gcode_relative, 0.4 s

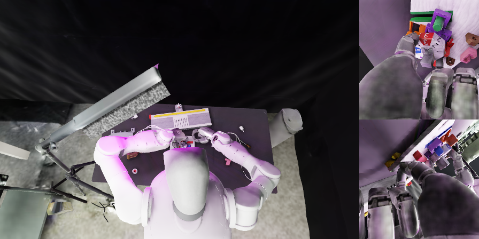R 430 -50 28, -14 66 -74, -98 -21 -1, 0, tips -36 -92 190, -39 -97 191, -26 -79 97, -5 -80 91, 14 -85 82. L 373 29 49, -21 -8 -97, 80 -58 -13, 54, tips -48 71 195, -48 138 196, -22 83 95, -3 85 90, 15 90 78. Camera 7 29 1301, 40 1 -91, 1 -100 -1

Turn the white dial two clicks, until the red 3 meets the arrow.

T2 G91 G1 X-1.3 Y-0.2 Z-0.3 A0.1 B0.0 C10.7 S45.6
